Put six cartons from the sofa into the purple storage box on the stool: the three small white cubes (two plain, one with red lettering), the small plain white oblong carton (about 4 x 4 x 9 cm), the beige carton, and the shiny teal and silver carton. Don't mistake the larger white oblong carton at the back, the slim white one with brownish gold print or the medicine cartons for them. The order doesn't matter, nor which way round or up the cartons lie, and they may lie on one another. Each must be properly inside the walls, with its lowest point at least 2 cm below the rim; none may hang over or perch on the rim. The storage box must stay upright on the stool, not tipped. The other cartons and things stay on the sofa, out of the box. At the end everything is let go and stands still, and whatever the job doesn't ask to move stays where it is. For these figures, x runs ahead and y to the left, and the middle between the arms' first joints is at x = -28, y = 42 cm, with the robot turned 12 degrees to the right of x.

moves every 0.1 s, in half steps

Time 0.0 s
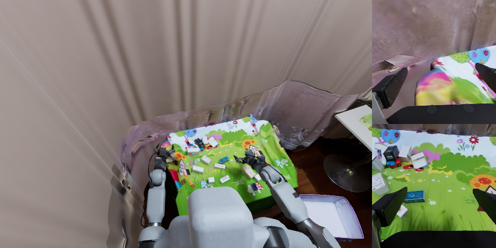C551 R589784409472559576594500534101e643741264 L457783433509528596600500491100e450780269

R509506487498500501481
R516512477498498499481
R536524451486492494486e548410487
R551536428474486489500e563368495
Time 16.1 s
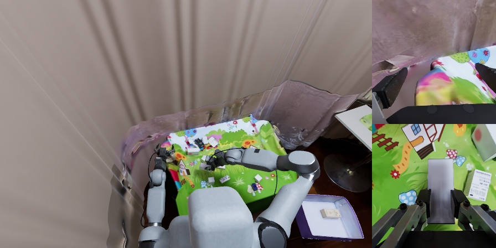C551 R529797387453586519537500593027e630684330 L457783433509528596600500491100e450780269

R623486443501536502490e594478389
R625498434498544501490
R626500436498552501490
R620498438499554502490
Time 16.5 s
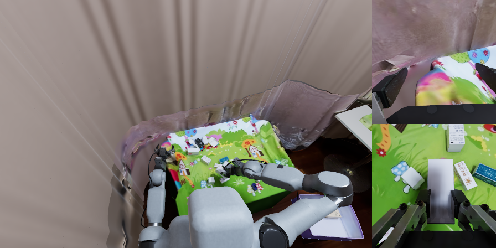C551 R557797377463587534566499575027e648685303 L457783433509528596600500491100e450780269

R619500436499554502490
R618500440501556502490
R617498443501556502490
R617498443499556504490
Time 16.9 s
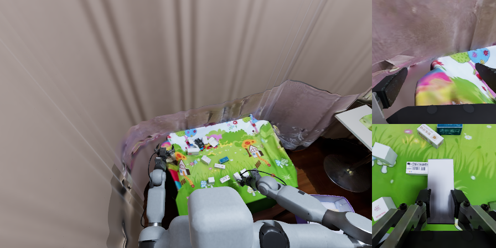C551 R584797365480587545591499542027e655698266 L457783433509528596600500491100e450780269

R621496448501556504490e470572317
R625496451502556501490
R625498449502556501490
R626500446501558502490e457502396
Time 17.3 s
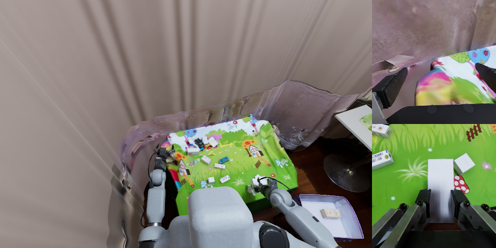C551 R611797354499586550600501502027e647709234 L457783433509528596600500491100e450780269

R628500446500558500490e461484419
R631500447499556498490
R630502445500556500490
R635502448500556500490e474488457
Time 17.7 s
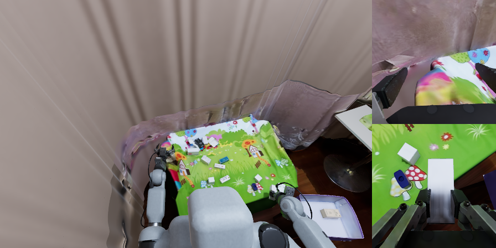C551 R637797342519587546592501462027e639709220 L457783433509528596600500491100e450780269

R637500448500558500490e485480475
R638500445499558498490
R638502443499558498490
R637502448502558499490
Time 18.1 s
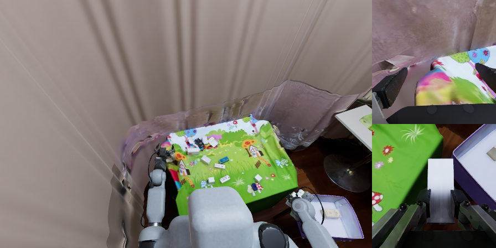C551 R664798331536587534569500428027e637708216 L457783433509528596600500491100e450780269

R638500450502558499490e501514504
R636500446500558500490e508516512
R639500447499556498490
R639502447501558498490
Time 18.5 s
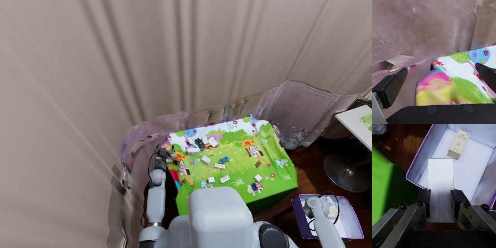C551 R691798319547587517534500406027e638712218 L457783433509528596600500491100e450780269

R637504448502558499490
R635510448502548499490
R636516446499542498490
R626526445500530500490
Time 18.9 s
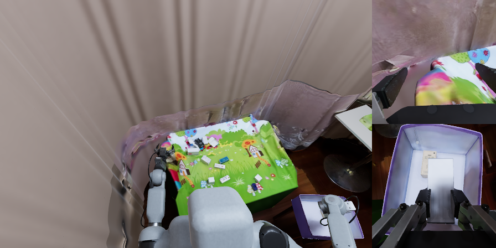C551 R718800309551586502503501400027e641716225 L457783433509528596600500491100e450780269

R613532450500520500490e513518532
R580528459498512501490e508516523
R551520475500506500490
R525508491
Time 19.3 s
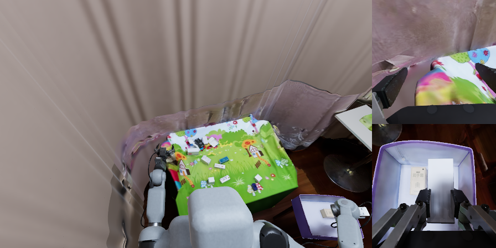C551 R732805302550586499496500400027e643718229 L457783433509528596600500491100e450780269

R509504493
hold
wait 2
R508514500
R514528498
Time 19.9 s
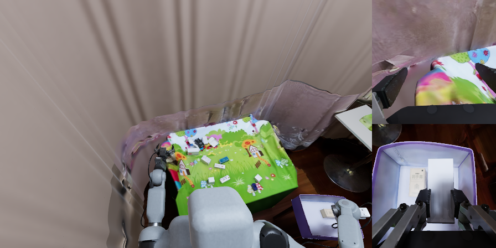C551 R733807302550586499497501400027e644718231 L457783433509528596600500491100e450780269

R527556493
R539578489
R543598482
R544608480
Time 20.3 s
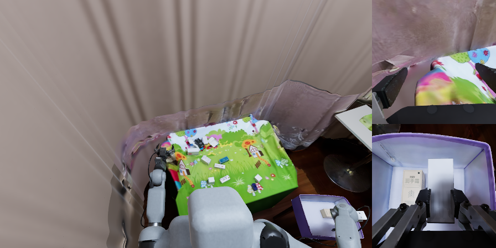C551 R740823302550586500497501400027e646722238 L457783433509528596600500491100e450780269

R528600482
R515590486
R505574495
R503560495
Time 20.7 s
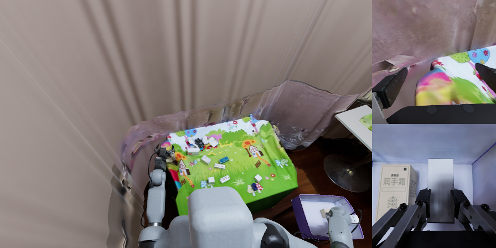C551 R743840300551586499497501400027e646729247 L457783433509528596600500491100e450780269

R501542496
R498528494
R499514498
R499506498
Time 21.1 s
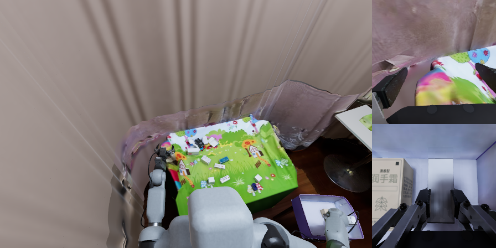C551 R743844300550586498496500400027e645732249 L457783433509528596600500491100e450780269

hold
hold
R499502498500502500522
R499500498500502500522
R499500498500500500519
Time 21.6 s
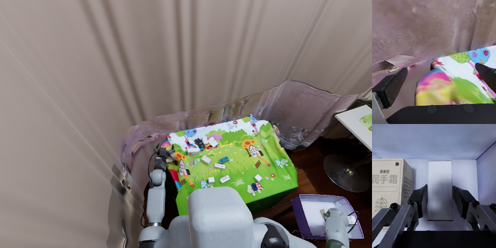C551 R744844300551586498496500400045e645732249 L457783433509528596600500491100e450780269

R499500498500500500506
hold
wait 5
R500484500
R500466500
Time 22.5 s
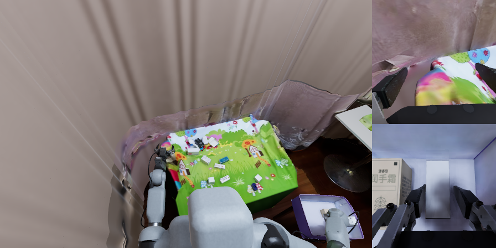C551 R743843299550586498495500400048e645730248 L457783433509528596600500491100e450780269

R503426503
R504396505
R499370513
R492360515
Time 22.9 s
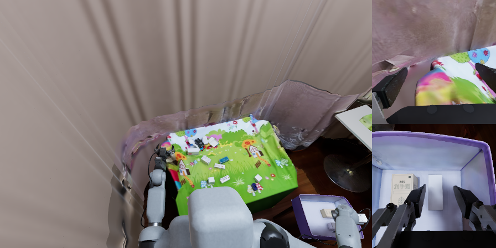C551 R743822299550586497495500400048e647720240 L457783433509528596600500491100e450780269

R463368533502496499513
R438384546502496499513
R407422567502492501509
R389452580502490501500e490514486
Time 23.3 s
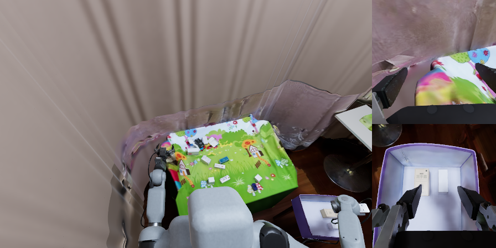C551 R729802307550587498496500400060e645716233 L457783433509528596600500491100e450780269

R375480582501488504500e493516498
R374490587503488503500
R373496583501486504500
R373496583499486504500
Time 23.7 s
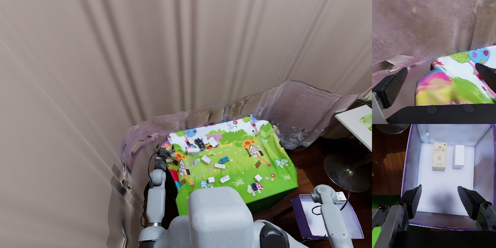C551 R705800322548588501503500400060e646717235 L457783433509528596600500491100e450780269

R373494581499486504500
R375494580501486504500
R374496578501486504500e532462564
R374496576499486504500e536448579
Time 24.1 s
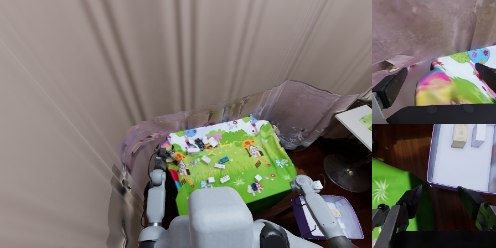C551 R680799338545589505510501401060e651712246 L457783433509528596600500491100e450780269

R377494573497486503500
R378496571499486502500
R379494573499486502500
R378496571499486504500
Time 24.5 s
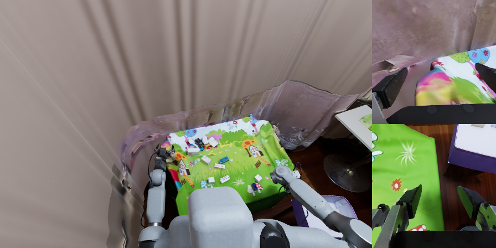C551 R654798353541591508517501402060e655699269 L457783433509528596600500491100e450780269

R383494574499486502500
R385494571498488501500
R389494570498486499500
R389496572498486501500e455482622
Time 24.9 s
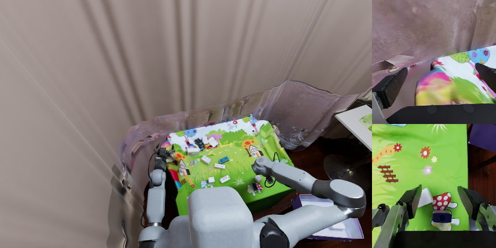C551 R629796367539592510526500403060e650683300 L457783433509528596600500491100e450780269

R386494575501488502500e459524600
R380498575499490504500
R378498577499490504500
R381496579501490504500
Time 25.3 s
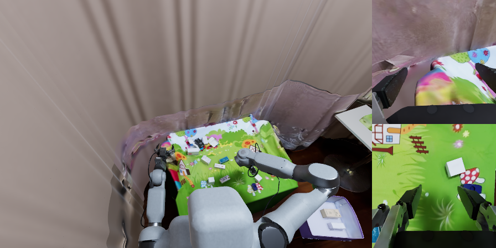C551 R605795382535593512533500406060e639687320 L457783433509528596600500491100e450780269

R380496577501490504500
R381496574499490504500
R382498576499492502500
R383502578499494502500
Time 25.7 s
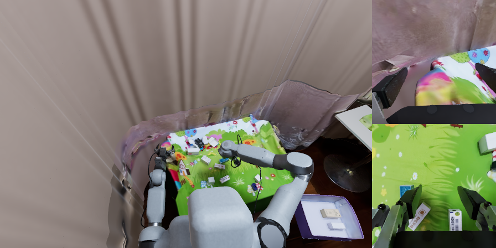C551 R580795397532594514540500408060e624693337 L457783433509528596600500491100e450780269

R391514572e414548563
R405522563501498502500e417552552
R435526543
R460520530
